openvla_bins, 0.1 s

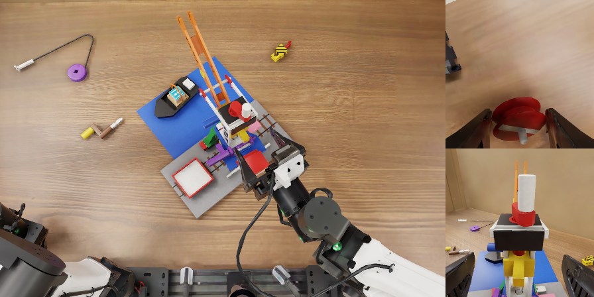R 62 -8 691, -52 -81 28, 86 -50 15, 74. L -420 216 823, 0 52 86, -96 -25 15, 43. Camera 890, -1 -31 -95

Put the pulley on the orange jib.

128 128 128 128 128 128 210 128 128 128 128 127 128 0
